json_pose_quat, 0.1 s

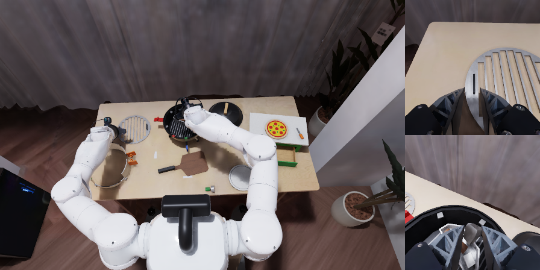R 660 31 178, 71 26 -65, 43 -90 10, 24. L 616 417 57, 63 4 -77, 7 -100 0, 20. Camera -100 -43 1224, 50 -1 -87, -3 -100 -1
{"right": {"position": [0.660, 0.031, 0.178], "rotation": [0.045, -0.882, -0.222, -0.414], "gripper": 0.024}, "left": {"position": [0.616, 0.417, 0.057], "rotation": [0.011, -0.941, -0.033, -0.337], "gripper": 0.020}}

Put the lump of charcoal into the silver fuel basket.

{"right": {"position": [0.673, 0.054, 0.140], "rotation": [0.025, -0.854, -0.254, -0.453], "gripper": 0.021}, "left": {"position": [0.616, 0.418, 0.057]}}
